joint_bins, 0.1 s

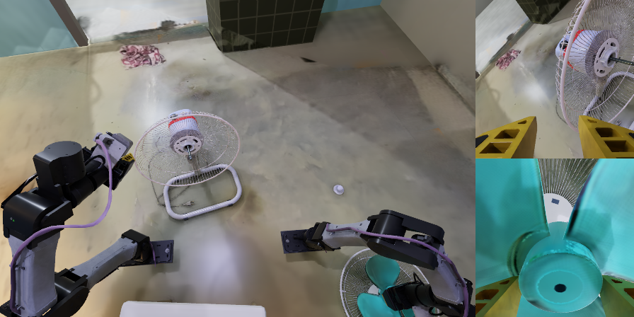R joints -128 108 67 -52 1 41, -200 -555 144, 1 4 -100, -18 98 4, 61. L joints -26 51 96 -76 -8 24, 182 248 542, 82 -25 -51, -49 -77 -42, 34. Camera -165 -34 1088, 49 -3 -87, -7 -100 -1

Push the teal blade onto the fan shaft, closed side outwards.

128 128 128 128 128 128 128 128 128 128 128 128 128 92
